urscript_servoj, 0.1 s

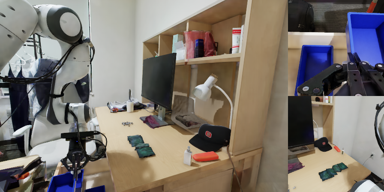R joints 7 35 21 -140 -50 122 1, 275 55 -62, -23 -68 -70, -96 28 4, 4. Camera 191 -551 390, 58 80 -16, 81 -59 2
servoj([0.1219, 0.6071, 0.3610, -2.4510, -0.8781, 2.1324, 0.0235])
rq_move(244)

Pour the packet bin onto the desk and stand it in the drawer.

servoj([0.1180, 0.6207, 0.3617, -2.4263, -0.8839, 2.1558, 0.0281])
rq_move(254)
